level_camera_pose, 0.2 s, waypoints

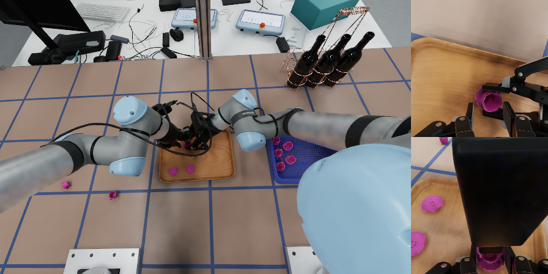R -106 676 270, -70 68 -22, -29 1 96, 35. L -121 644 263, 28 96 9, 91 -29 29, 39. Camera 697, -4 91 41, 100 5 0
R474669318430568478471501596035 L470661316528596509591471529039

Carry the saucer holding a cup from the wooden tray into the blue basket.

R474668318430568478471501596026 L469660315528596509591471528039
